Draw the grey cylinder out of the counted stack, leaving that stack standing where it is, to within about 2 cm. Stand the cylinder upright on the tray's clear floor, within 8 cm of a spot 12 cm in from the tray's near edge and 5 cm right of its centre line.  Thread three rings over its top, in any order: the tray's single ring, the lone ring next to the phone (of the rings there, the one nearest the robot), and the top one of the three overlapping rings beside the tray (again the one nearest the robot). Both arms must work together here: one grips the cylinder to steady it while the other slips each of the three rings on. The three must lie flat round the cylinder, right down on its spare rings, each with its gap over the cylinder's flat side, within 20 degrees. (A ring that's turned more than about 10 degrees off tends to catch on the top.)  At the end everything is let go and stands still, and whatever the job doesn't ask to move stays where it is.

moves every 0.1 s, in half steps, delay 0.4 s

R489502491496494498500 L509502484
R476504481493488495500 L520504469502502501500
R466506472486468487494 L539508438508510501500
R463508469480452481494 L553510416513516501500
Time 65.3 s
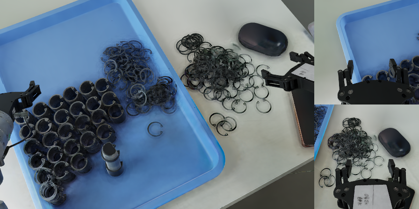C564 R560673357454557568583501555070e603663240 L426674345488559580599499515070e444664219

R475510476479446472491 L564518395517524501489
R477512477479444467494 L573518390523530501489e480466328
R480510481483442464491 L579524386523532501486e483448332
R479510482487442464493 L585526388520534500492
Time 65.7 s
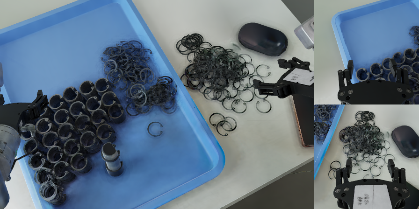C564 R554674352447564555573502568067e610659245 L432674337492555583600499510070e445665209

R481512483492444464491 L591528400519532497495
R479512482494444463494e490416596 L590528410519530497500
R478512484496444464493e478424588 L586528430514522497500
R483510488500446463495 L578528449508514497500
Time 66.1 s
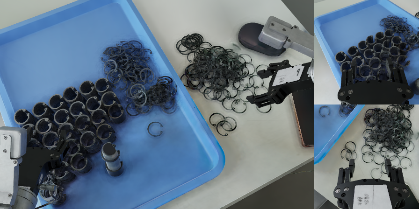C564 R548677345448584518535502594056e623639268 L450675315514536592599499485054e443658177

R478514486505444463500 L559520469502508496500
R475516483508440462500 L540514482
R475520483511440463500 L519506495
R476522485515444465500 L510500498
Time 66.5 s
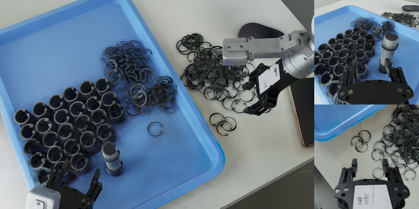C564 R544681341465594499501501600048e621626284 L465678302529525593595501470053e445650163

R476536481512462477500
R471546477507478488500
R483546484502490496500e477492514
R490538487e485484511
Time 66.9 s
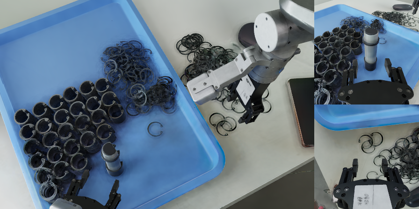C564 R539685337492600496461500592046e612612297 L472680299531525592595500468053e446649160

R503516503
R501506503
hold
hold
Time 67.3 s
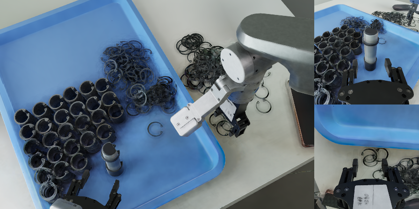C564 R535694333499600499448500585046e605610301 L472680299531525592595500468053e447649160

hold
hold
L503504512502502501500
L509506525502504501500
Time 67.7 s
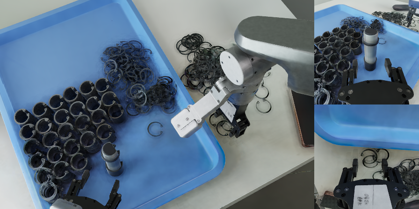C564 R535695334500600499448500585046e605609301 L472680299531525592595500468053e446650161

L515508541501510498493
Re492472508 L519510552501516498493
Re492466509 L516510550500512500490
R505496504 L512508542500504500493
L513506530500502500492
R500502496 L511506524500502500495
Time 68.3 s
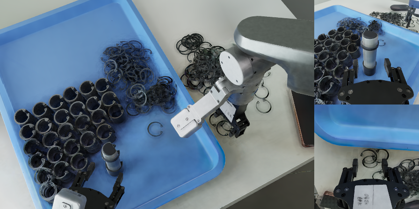C564 R535695333499600499448500585046e605608301 L474682305536524590593500463049e446653166

R502512496e493480506 L505502513500500500473
R503522499502502501500e494482504 L504500506500500500475
R504524502 L502500501500500500471
R503524499502500501500 L502502501500500500473
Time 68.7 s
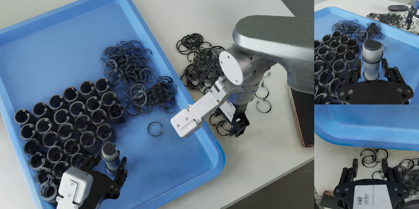C564 R535695334500600500448500585046e604605302 L476684312539524589592500460039e445658174

R503522499 L502502501500500500473
R503518497 L502500501500500500473
R504510502 L500482500
R502504501 L500462500
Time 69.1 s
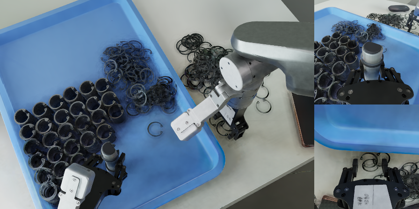C564 R535698333499600501448499586046e603604303 L477684313539524589592500460028e445659175

R502504501501500498474e494486504 L497438501
R502504501501500498474e494484504 L496430500
R504504502503500499483 L497438501
R504504502500502500488 L497450501
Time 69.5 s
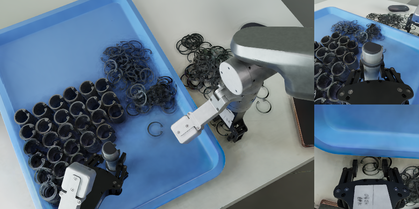C564 R535701333499600501448499585046e603605303 L477682313539525589592500460028e445659175

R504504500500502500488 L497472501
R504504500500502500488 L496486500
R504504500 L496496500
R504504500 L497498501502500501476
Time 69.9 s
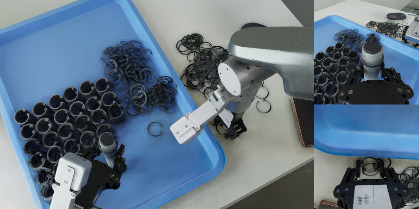C564 R535701333499600501448498585034e602603303 L477671313539525589592499460028e444658175

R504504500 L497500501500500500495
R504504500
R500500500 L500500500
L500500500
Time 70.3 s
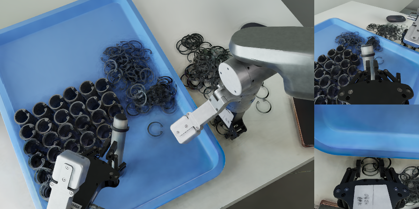C564 R535701333499600501448498585034e602603303 L477668313539524589592500460003e443658175

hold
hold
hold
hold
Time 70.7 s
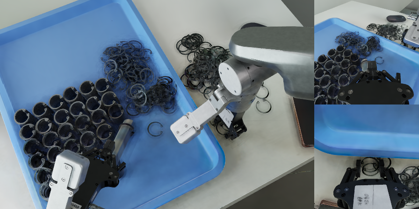C564 R535701333499600501448498586034e602603303 L477668313539524589592500460000e443658175

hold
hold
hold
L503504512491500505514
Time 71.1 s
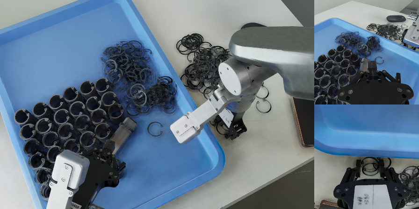C564 R535701333499600501449498586034e602603303 L477668313539524589592500460000e443658175

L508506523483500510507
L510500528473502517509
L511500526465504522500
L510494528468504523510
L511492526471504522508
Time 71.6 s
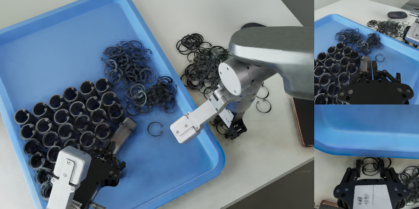C564 R535701333499600501449498586034e602603303 L477670314538530588592500460005e442659179

L509494519478502517508
L508492517486502512500
L506500511488502508505
L499504508487502510500e398432565
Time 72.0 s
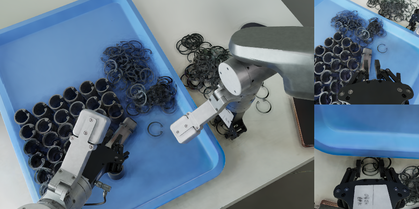C564 R535701333499600501449498586034e602603303 L478673318533557576591503458015e437662196

L494506508485502515505e407422576
L493506510482502516500e429424580
L495504513483502519506
L496504514483502519505
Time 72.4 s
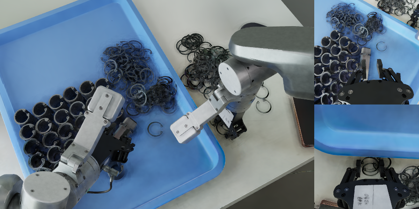C564 R535701333499600501449498586034e602603303 L480673320530567568590504457022e429658211

L499506513479502519508e474422587
L496506516476502520506
L496506520475504524507
L503510519472504525500
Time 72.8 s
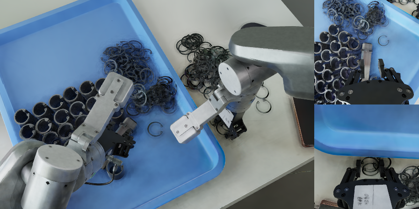C564 R535701333499600501449498586034e602603303 L480674322524578558589506456028e416644226

L502514520465504531500
L501516522459504535500e560350624
L495518528465504537500e586338615
L489520530469504537500
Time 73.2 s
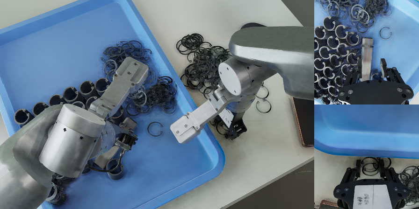C564 R535701333499600501449498586034e602603303 L480677323513590541588509453037e415628244

L489528521483502523500
L489526521499502513500
L497524503e517490507
L505512493e515480506
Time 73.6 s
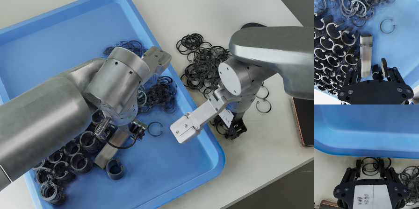C564 R535701333499600501449498586034e602603303 L482683325495599513584511448038e426604265

L497496503
hold
hold
hold
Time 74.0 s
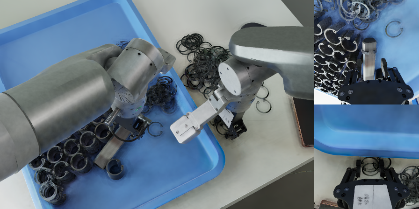C564 R535701333499600501449498586034e602603303 L481687328488599509583515447038e435596271

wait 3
L503508493498500499500
L507514488
L509522484496502498500e509488504
L508524486494504498500e511486505
L499520493
L499520497498500499500
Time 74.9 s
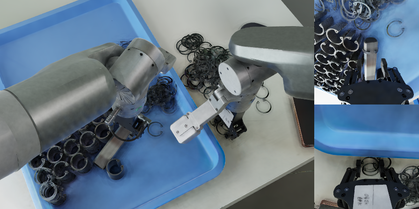C564 R535701333499600501449498586034e602603303 L481687327488599509583516446038e436594271

L505514504
L509506510e523484508
L512500514e527476509
L503496519
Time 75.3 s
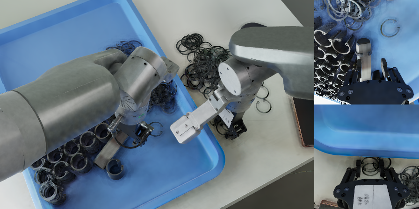C564 R535701333499600501449498586034e602603303 L482692325489599507582513444038e438593272

L502500512
L500500504
L494492499502500501500
L488484497503500503500
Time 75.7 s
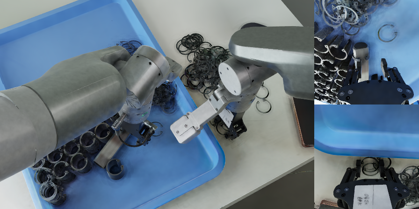C564 R535701333499600501449498586034e602603303 L484693327490599506582512444038e441592274

L481484503506500507500e505466498
L478488510509500510500e513468501
L483494508505500509500
L495498502
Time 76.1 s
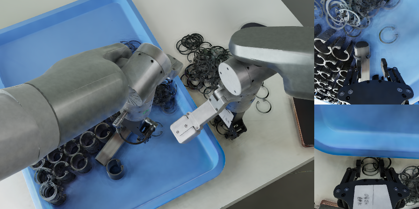C564 R535701333499600501449498586034e602603303 L484692327489599507582513444038e442591274

hold
hold
hold
L497506501
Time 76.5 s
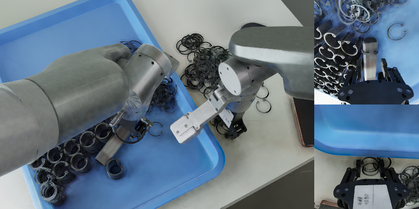C564 R535701333499600501449498586034e602603303 L481690328484598511581519445038e443586274

L497512501
L500514500
L502514501
L499516502
L500516500
L500516500
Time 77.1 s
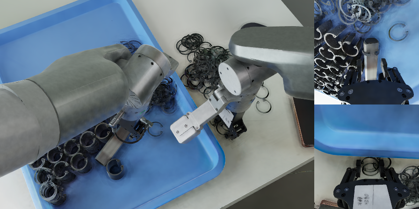C564 R535701333499600501449498586034e602603303 L480691329484598511581519445038e443587274

L500516500
L500514500
L500514500
L499516502
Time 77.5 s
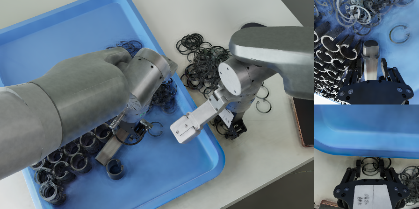C564 R535701333499600501449498586034e602603303 L480694329484598511581519445038e444589274

L500514500
L497508501500500500474e507498503
L497504503500500500474
L496500505500500500470
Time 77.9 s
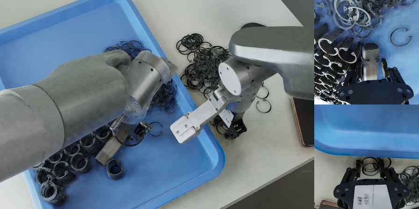C564 R535701333499600501449498586034e602603303 L480696329484598511581519445038e444590274

L498498504500500500473
L499498502500500500473
L500500500500500500473
hold
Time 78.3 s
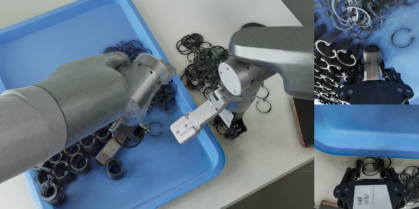C564 R535701333499600501449498586034e602603303 L480698329484598510581519445028e445591275

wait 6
L500488500
L503478499
L503468499
L503464499
L502456501
